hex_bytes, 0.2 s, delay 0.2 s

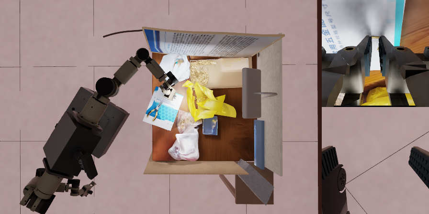R -668 2251 -705, 18 97 -15, -54 -3 -84, 76. L 40 1966 82, 25 96 -13, 44 0 90, 8. Base. Head 47 62. Camera 1989, -3 100 0, 100 3 0

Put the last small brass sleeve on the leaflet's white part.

8008008008008008000008037FF806800800800B07800800800800800
